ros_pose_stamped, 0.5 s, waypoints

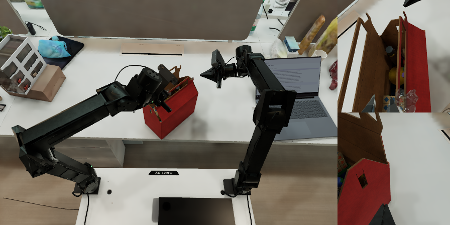R 434 -158 202, 17 90 -40, 98 -18 1, 0. L 278 20 289, 68 -38 -62, -65 -70 -29, 14. Camera -177 4 869, 53 -1 -85, 0 -100 2
right_pose: {position: {x: 0.4337, y: -0.1583, z: 0.2021}, orientation: {x: -0.643, y: -0.537, z: -0.422, w: 0.347}}
right_gripper: {position: 0.0000}
left_pose: {position: {x: 0.2776, y: 0.0196, z: 0.2892}, orientation: {x: 0.814, y: -0.385, z: 0.433, w: 0.029}}
left_gripper: {position: 0.0141}

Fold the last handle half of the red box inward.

right_pose: {position: {x: 0.4336, y: -0.1582, z: 0.2018}, orientation: {x: -0.643, y: -0.537, z: -0.422, w: 0.346}}
left_pose: {position: {x: 0.3151, y: 0.0608, z: 0.2940}, orientation: {x: 0.838, y: -0.379, z: 0.383, w: 0.084}}
left_gripper: {position: 0.0304}
